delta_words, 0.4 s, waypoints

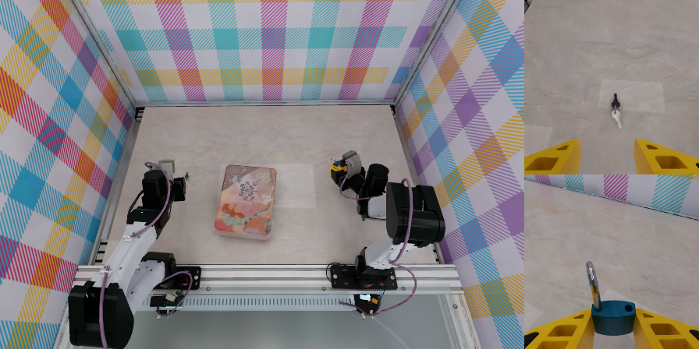R 255 869 533, -45 32 83, 87 -4 49, 24. L -307 826 455, -7 58 81, 100 0 8, 34. Camera 959, -1 87 50, 100 1 0

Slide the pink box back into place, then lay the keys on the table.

R right 30 down 38 away 7 tipnear 3 tipleft 2 close 11 L right 1 up 3 away 2 tipaway 1 open 1
